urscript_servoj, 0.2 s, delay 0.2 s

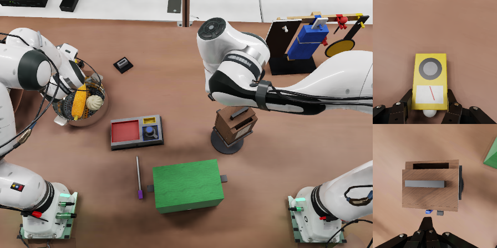R joints 28 -2 26 -116 -11 104 -157, 325 -151 306, 5 -26 -96, -58 78 -24, 0. L joints -16 39 9 -123 -46 193 15, 648 578 14, 48 19 -86, 38 -92 0, 51. Camera -151 -7 1105, 42 0 -91, 2 -100 1
servoj([0.4940, -0.0397, 0.4507, -2.0205, -0.1942, 1.8132, -2.7465]) # right
rq_move(254) # right
servoj([-0.2848, 0.6885, 0.1572, -2.1416, -0.8045, 3.3709, 0.2590]) # left
rq_move(110) # left

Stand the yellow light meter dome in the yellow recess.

rq_move(255) # right
servoj([-0.3131, 0.6881, 0.1846, -2.1441, -0.8165, 3.3572, 0.2500]) # left
rq_move(224) # left
